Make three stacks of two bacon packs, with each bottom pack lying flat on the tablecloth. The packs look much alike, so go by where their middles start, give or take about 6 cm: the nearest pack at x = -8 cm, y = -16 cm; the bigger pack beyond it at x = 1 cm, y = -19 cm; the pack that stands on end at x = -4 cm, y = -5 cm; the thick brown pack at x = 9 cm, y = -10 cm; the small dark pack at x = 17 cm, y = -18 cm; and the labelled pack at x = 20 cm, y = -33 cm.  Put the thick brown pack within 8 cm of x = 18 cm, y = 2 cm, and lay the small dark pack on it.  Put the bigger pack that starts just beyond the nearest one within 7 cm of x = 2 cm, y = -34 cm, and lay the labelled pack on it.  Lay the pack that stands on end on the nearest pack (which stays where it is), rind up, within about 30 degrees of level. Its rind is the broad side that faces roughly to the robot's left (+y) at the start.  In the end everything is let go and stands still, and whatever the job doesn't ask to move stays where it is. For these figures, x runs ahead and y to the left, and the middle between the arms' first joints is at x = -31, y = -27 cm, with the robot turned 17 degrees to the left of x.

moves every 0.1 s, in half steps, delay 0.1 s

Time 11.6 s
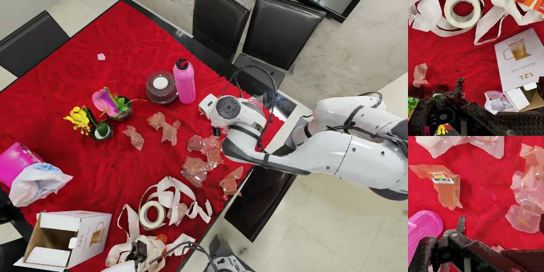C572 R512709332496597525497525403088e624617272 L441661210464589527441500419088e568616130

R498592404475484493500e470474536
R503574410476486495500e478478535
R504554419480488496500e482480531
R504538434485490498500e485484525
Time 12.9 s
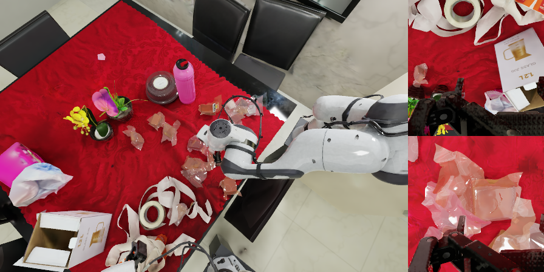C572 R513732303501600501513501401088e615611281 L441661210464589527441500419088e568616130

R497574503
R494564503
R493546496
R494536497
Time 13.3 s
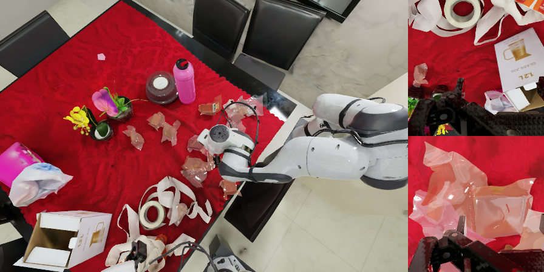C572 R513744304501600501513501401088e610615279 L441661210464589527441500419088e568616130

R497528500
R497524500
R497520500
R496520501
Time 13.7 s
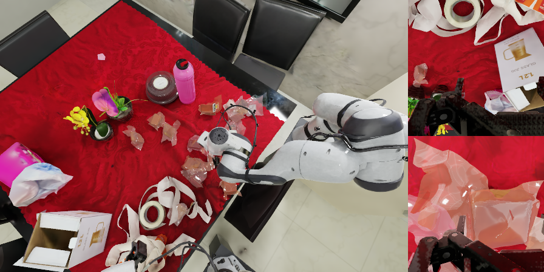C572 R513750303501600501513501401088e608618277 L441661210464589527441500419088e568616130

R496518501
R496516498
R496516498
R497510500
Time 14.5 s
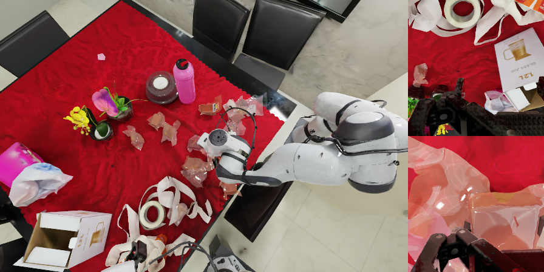C572 R513754303501600501513501401072e605621276 L441661210464589527441500419088e568616130

R500502503500500500460
R500504500500500500460
R500504500500500500460
R499502501
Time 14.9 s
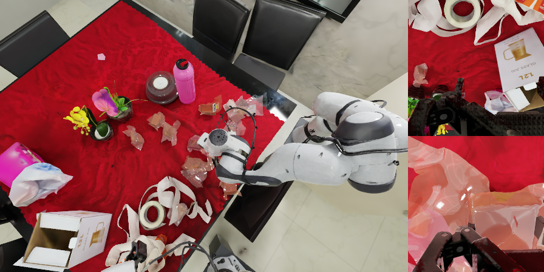C572 R513754303500600501513501401068e606620277 L441661210464589527441500419088e568616130

R499502501
R499502501
R501474501
R503446503
R529434508500506500490
R555446515499510499490
R566466524501510499490
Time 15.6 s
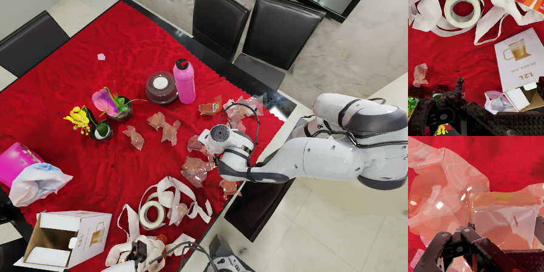C572 R516746305500600500510500401068e611615279 L441661210464589527441500419088e568616130

R562478522501512501490
R566488521500514500490
R574498527500514500490
R546496514500508500490
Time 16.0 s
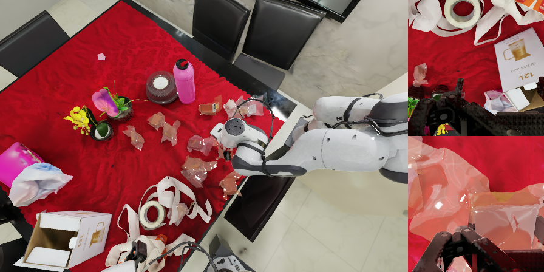C572 R529743310501600501501501400068e620608282 L441661210464589527441500419088e568616130

R545494513499508501490
R552496517500512500490
R574498527500514500490
R548498513499508501490
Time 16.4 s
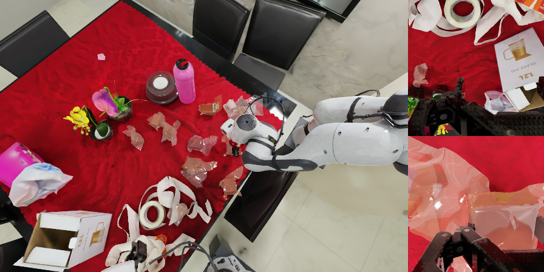C572 R540742314501600501493501400068e626604285 L441661210464589527441500419088e568616130

R534512507499506501490
R528526509499506501490
R535532514500506500490
R527526508
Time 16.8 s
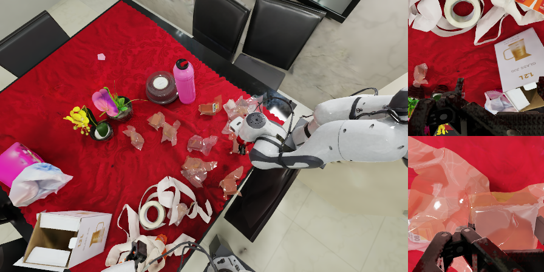C572 R548746317501600501488501401068e629602286 L441661210464589527441500419088e568616130

R513514502499504501490
R506516500
R501518499
R499518499
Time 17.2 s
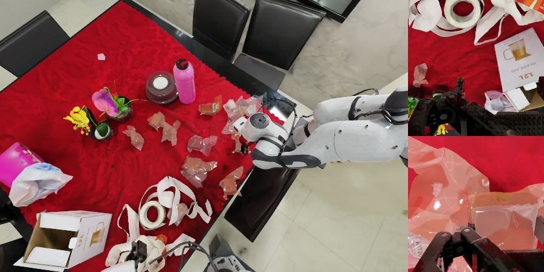C572 R551750318501600501486501401068e627603287 L441661210464589527441500419088e568616130

R496514498
R499514499
R500516500
R499510499
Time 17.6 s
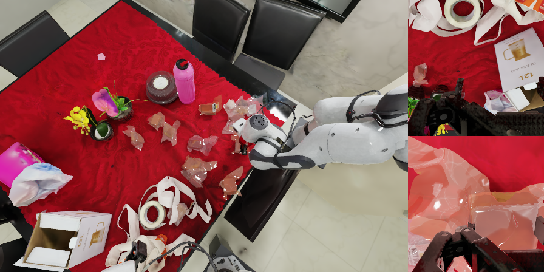C572 R551753318501600501486501401068e624604286 L441661210464589527441500419088e568616130

R496506498500500500520
R497504497500500500520
R500504500500500500520
R499500499500500500514
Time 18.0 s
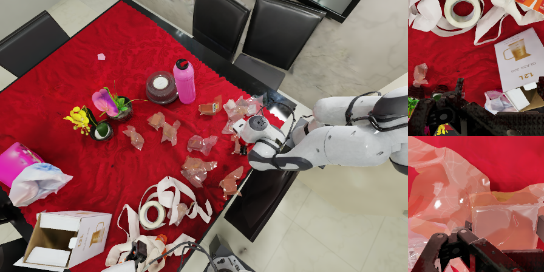C572 R551754318501600501486501401078e622605285 L441661210464589527441500419088e568616130

R499500499500500500505
hold
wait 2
R500470500
R500442500
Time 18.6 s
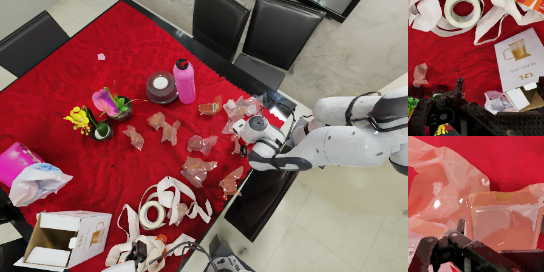C572 R550754318500600502486502401088e623605285 L441661210464589527441500419088e568616130

R489420518499500501490
R477422540499500501490
R463452560500500503493
R458480558498498504500
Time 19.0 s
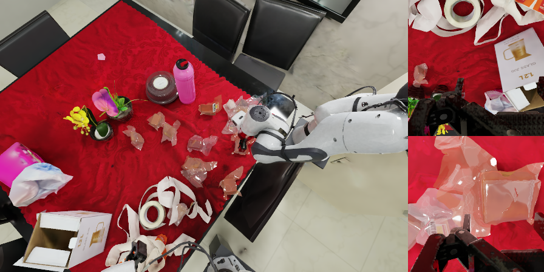C572 R546740323499600501486501401077e630600290 L441661210464589527441500419088e568616130

R460498559500500506500
R472498537
R471498533500498503500
R466498540
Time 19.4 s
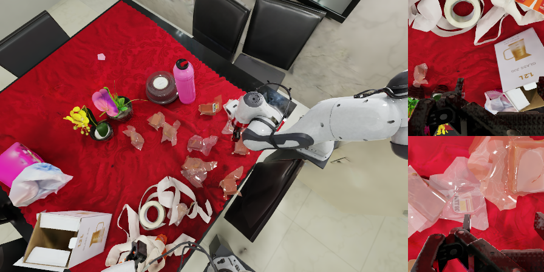C572 R539738334495600501486500401078e623599294 L441661210464589527441500419088e568616130

R457496562501500504500
R470496541
R473500533498498504500
R468498538501498504500
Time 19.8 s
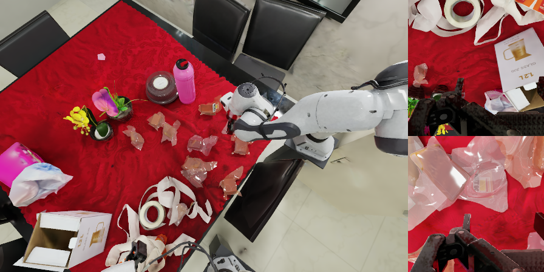C572 R532737343493600502486501401078e616600298 L441661210464589527441500419088e568616130

R454494562500500506500
R469496540
R471498533500500503500
R466498540503500506500
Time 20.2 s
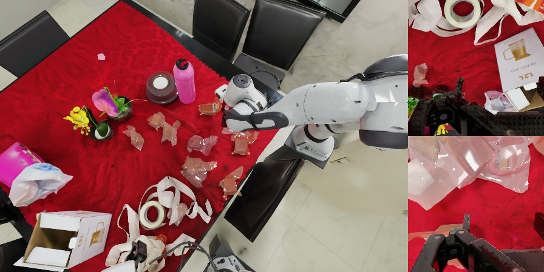C572 R525736352490600501486500401078e609601301 L441661210464589527441500419088e568616130

R454496562503500506500
R472498540
R473498530499500501500
R472498529501500504500
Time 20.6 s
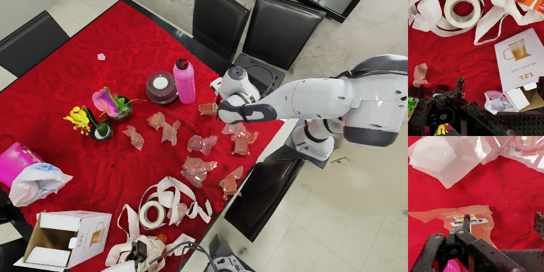C572 R519735361488599503486501401078e603603303 L441661210464589527441500419088e568616130

R469498543
R476498533
R481498521499498501500
R488500511
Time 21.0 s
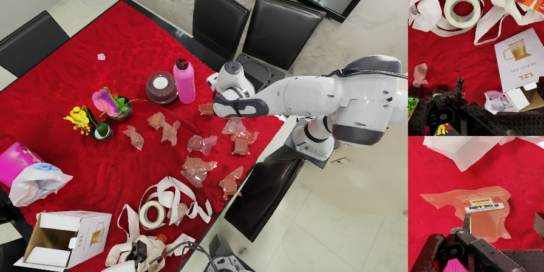C572 R514735368486599503486501401078e599605305 L441661210464589527441500419088e568616130

R491500511
R490498512500500503500
R487498512
R491500514
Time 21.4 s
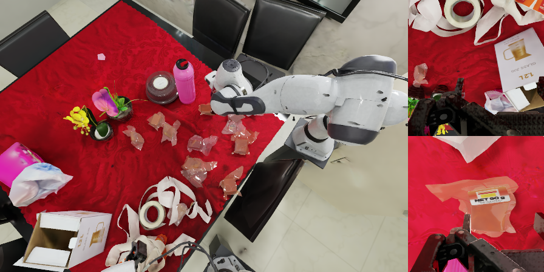C572 R512734371485599503486501401078e597606306 L441661210464589527441500419088e568616130

R490500512
R490498512
R493498510
R496500504
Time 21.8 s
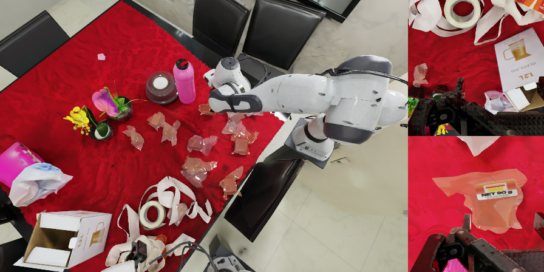C572 R510734373484599503486501401078e595607306 L441661210464589527441500419088e568616130

hold
hold
hold
hold
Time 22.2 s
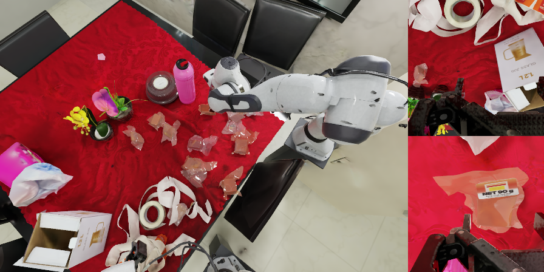C572 R510734373484599503486501401078e594608307 L441661210464589527441500419088e568616130

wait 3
R493522501
R487546501
R484560504
R487552501
R489536500
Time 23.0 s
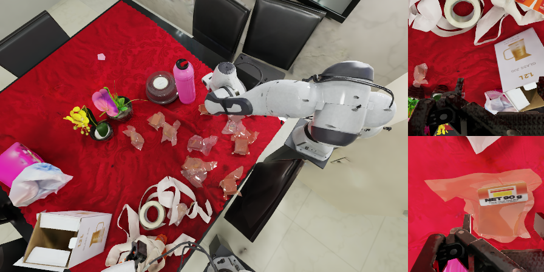C572 R508743373485599503486501401078e589613306 L441661210464589527441500419088e568616130

R493530501
R494524503
R494520500
R494514500
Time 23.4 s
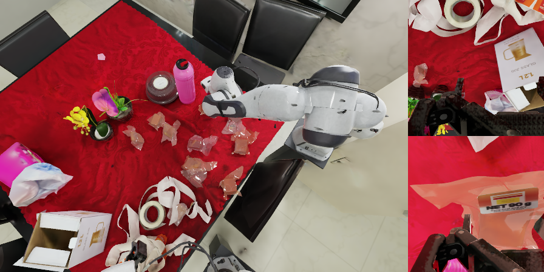C572 R507749373485599503486501401078e585617307 L441661210464589527441500419088e568616130

R496514501
R497514503
R496514501
R496510501
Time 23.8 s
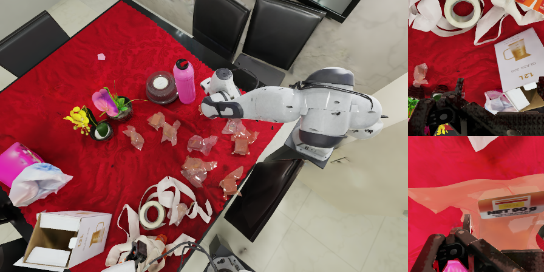C572 R506752374484599503486501401078e583619307 L441661210464589527441500419088e568616130

R497508500501500501460
R499506501500500503460
R500502500501500501460
R501500501500500500460
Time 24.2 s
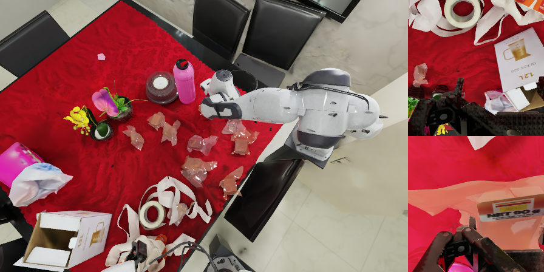C572 R506754374483599503486501401061e582620307 L441661210464589527441500419088e568616130

R500500500500500500460
R501500499499500499460
R501500499499500499460
R503474497500500500460
